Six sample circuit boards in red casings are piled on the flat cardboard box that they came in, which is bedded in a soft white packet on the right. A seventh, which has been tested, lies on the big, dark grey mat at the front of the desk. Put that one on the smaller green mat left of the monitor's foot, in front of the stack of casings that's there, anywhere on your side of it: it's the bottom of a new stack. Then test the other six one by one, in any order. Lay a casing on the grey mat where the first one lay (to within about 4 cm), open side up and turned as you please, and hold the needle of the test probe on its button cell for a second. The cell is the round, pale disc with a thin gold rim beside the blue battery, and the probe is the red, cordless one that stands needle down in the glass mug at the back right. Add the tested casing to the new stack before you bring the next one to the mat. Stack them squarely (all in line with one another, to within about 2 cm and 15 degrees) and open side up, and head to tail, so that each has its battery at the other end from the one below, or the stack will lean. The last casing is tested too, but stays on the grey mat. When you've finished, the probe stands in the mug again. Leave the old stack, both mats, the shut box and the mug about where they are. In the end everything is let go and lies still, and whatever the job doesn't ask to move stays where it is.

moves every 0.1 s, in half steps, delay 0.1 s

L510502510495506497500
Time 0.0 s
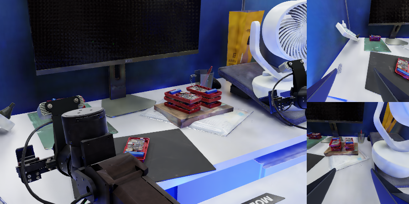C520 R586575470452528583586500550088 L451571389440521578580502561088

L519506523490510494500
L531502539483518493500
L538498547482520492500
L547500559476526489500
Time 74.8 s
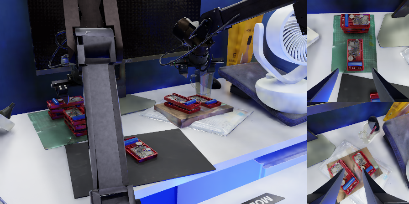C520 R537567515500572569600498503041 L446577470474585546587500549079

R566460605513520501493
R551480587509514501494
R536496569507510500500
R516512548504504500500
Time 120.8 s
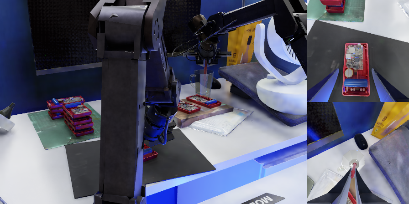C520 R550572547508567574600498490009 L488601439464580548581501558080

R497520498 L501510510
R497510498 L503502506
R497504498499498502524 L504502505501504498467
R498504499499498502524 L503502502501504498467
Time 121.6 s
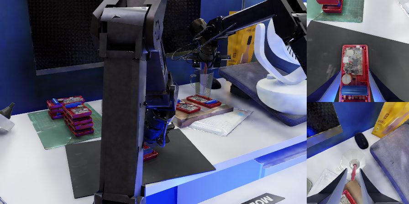C520 R550574548508567574600499490031 L488602440465579550582501557060

R498506496
R498506496
R498506496
R497488482 L502482501
R496468467 L502462501
R493456448497494501500 L491440511
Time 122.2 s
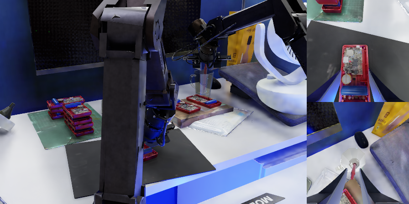C520 R550573545508568572600498491031 L489600440465581548582502557060

R483450433497486501500 L483424525
R475482423490470497500 L462424550502504501490
R467512417485456494500 L445432568500506500490
R461528415481448493500 L432442583500508500490
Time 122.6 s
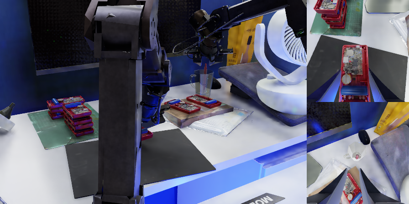C520 R547569532498572569600496507031 L482587449466580550583500556060

R457524415482446494500 L431450587497510501490
R456520417484446495514 L435456589497510501490
R456520417484446495514 L437460586498510499490
R457522418484446495525 L446470570498508499490
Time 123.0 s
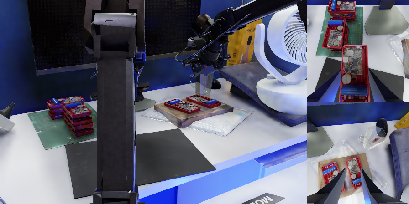C520 R539574516480581556592496540043 L468579467468581550585501553060

R462524418484448495518 L454474559498506499490
R468520426487456495521 L469480547
R474518437487462495513 L476482537500506500490
R480512454490470497513 L483484525
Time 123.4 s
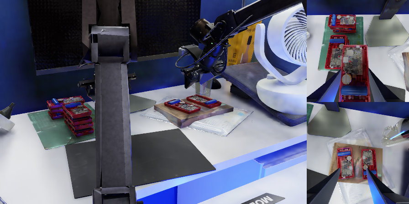C520 R533578503469586541577498564071 L461577476470582549586501550060

R487510462492476498507 L485484522
R491506472494484499507 L493486512
R493504475496488500500 L499490506
R496502484497492501500 L500490504
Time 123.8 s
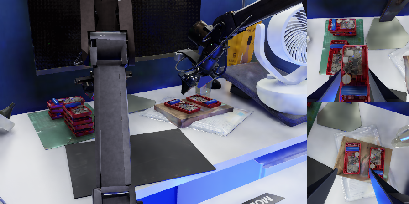C520 R531580498466587535570499571081 L459576478470582549587502550060

R497500489 L501488505
R497496494 L500490504
R499496495 L500488504
R499498495 L501488505
R499498495 L501488505
R499496495 L500488504
R499496495 L500488504
R499498495 L500488504
R499496495 L501490505
R499496495 L501488505
R499498495 L500490504
R499498495 L500490504
R499496495 L481494505
R499496495 L463498504
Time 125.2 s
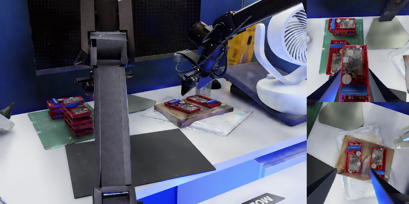C520 R531580498466588534569499572081 L459576478471582549587502549060

R490516501497502501500 L440502505
R482534508497504501500 L430504506503498499490
R472554516498508503500 L433506508
R470562520498510503500 L440508507
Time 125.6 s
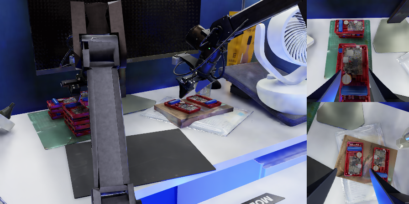C520 R528586499466588533570500571081 L446579478470583548586501551060

R472550521500508504500 L464510507
R478540518 L479512509
R483524513 L492510509
R485520510 L499514506
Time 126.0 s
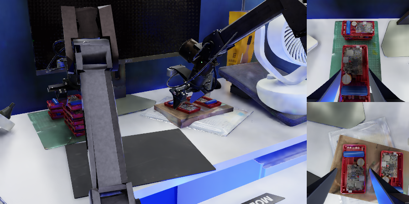C520 R525595502466588534572501569081 L440582478470583548586501551060

R492510507 L501508505
R495504501 L503500506
R497500501500500500465 L505500503501502498521
R498502499500500500465 L503500502501500498521
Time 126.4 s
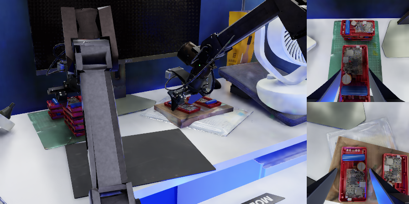C520 R524596503466588534573501569069 L440583478470582549586501551065

R498502499500500500478 L503500502501500498515
R499502497499500502487 L503500502
R499502497499500502488
R498502496497500501488
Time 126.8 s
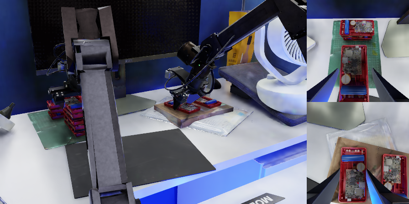C520 R524596503466587535573501569060 L440583478470582549586501551080

R499502497
hold
hold
R499482497 L508482491
R499462497 L512466479
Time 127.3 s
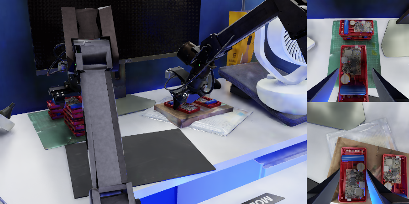C520 R524595503467588534573501569060 L441583478471582549586501550080

R487458474500502500490 L517444466
R474460453 L521430464
R451478416502506501490 L517440466
R442494397502508501490 L515454470
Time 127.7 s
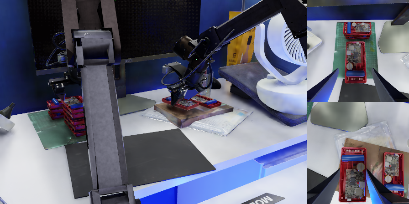C520 R519590495467588535573500568060 L444573473471582550587500550080

R441504390502510501490 L510470475
R443506391502512501490 L506474478
R443506398502514501490 L501482487
R442512397500514500490 L498488492
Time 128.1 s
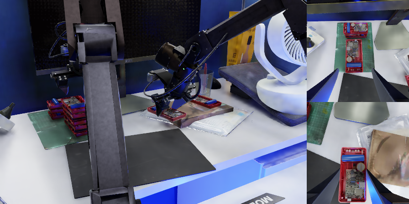C520 R506591473469588537576499565060 L446569470472582550587500549080

R444516396500514500490 L499494495
R446514397503514499490 L498492496
R448512401503514499490 L498492496
R452510408503512499490 L498492496
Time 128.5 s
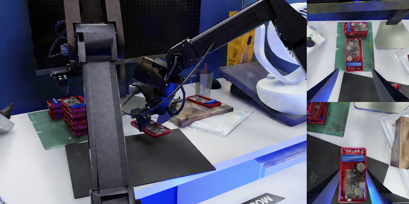C520 R494595452471588539579499561060 L447569470472582549587500549080

R466516434501512498490 L496492495
R479522456504510498490 L498492496
R491526479504506498490 L496492495
R499526495503506499490 L496492495
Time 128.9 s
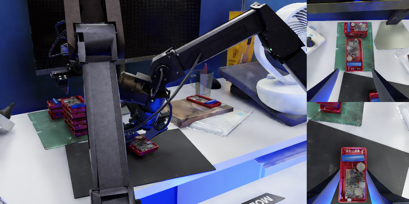C520 R489599441474588540581498558060 L447569470472582549587500549080

R499522502 L498492496
R498520503 L498492496
R500512504 L496492495
R500508504 L496492495
